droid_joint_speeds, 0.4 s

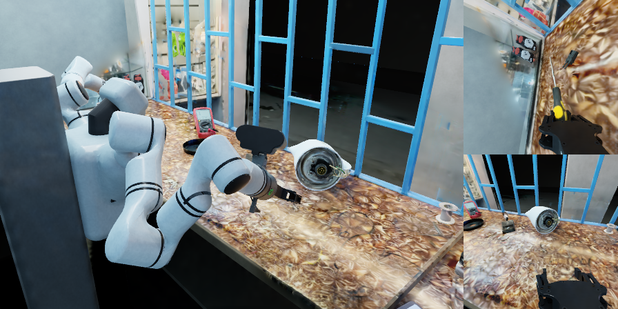R joints -26 81 -20 -103 -72 -101 143, 243 -422 141, 77 29 -57, 36 -93 0, 62. L joints -34 -46 156 48 136 40 153, 346 836 76, 25 86 -44, 15 -49 -86, 28. Camera -335 -907 559, 60 70 -39, 76 -66 0

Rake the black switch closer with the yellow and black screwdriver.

[0.00, 0.00, 0.00, 0.00, 0.00, 0.00, 0.00, 0.00, 0.04, -0.08, 0.03, -0.22, -0.01, -0.20, 0.13, 1.00]
